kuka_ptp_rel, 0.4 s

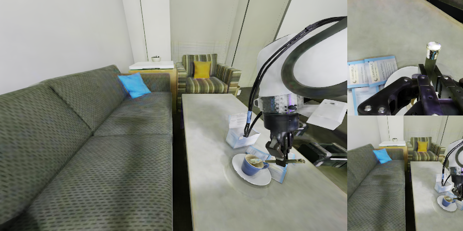R joints 4 67 8 -89 -17 130 0, 516 87 144, -39 -16 -91, -37 93 -1, 13. Camera 367 457 457, 83 -14 -54, -18 -98 -2

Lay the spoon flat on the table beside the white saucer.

PTP_REL {A1 1.34, A2 -5.90, A3 0.21, A4 -11.40, A5 -1.05, A6 15.52, A7 4.05}
GRIP(0.1)
